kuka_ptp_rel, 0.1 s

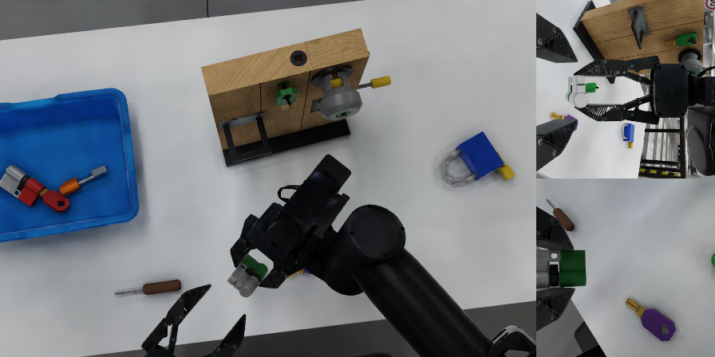R joints -20 -3 36 -74 -124 15 -84, 325 51 106, -24 34 -91, -71 -70 -7, 44. L joints -4 48 -74 -75 21 -45 15, 275 101 134, 68 -69 -26, -72 -69 -8, 65. Camera 233 38 1178, 22 -2 -98, -11 -99 0

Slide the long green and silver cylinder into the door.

R: GRIP(0.0)
L: PTP_REL {A1 0.04, A2 -0.02, A3 0.06, A4 0.02, A5 -0.02, A6 0.02, A7 0.00}
L: GRIP(65.8)
